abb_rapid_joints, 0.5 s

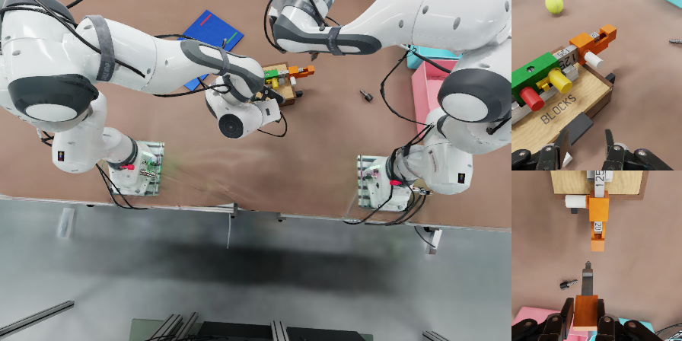R joints -94 -12 147 -107 -19 96 -46, 374 -167 273, 13 -50 -86, 97 25 0, 26. L joints -89 10 16 -135 79 156 -117, 206 -30 141, 58 -34 -74, -50 -87 0, 40. Camera -246 9 1035, 22 1 -98, 6 -100 0
T_ROB_R: MoveAbsJ [-94.4,-12.0,147.4,-107.3,-18.6,96.1,-45.8], vmax, fine, tool0;
T_ROB_R: g_MoveTo 25.9;
T_ROB_L: MoveAbsJ [-89.4,9.6,16.1,-135.0,78.9,156.2,-117.0], vmax, fine, tool0;
T_ROB_L: g_MoveTo 39.8;

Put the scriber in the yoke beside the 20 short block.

T_ROB_R: MoveAbsJ [-94.4,-20.3,147.2,-103.8,-17.1,97.7,-45.8], vmax, fine, tool0;
T_ROB_R: g_MoveTo 0.0;
T_ROB_L: g_MoveTo 40.4;
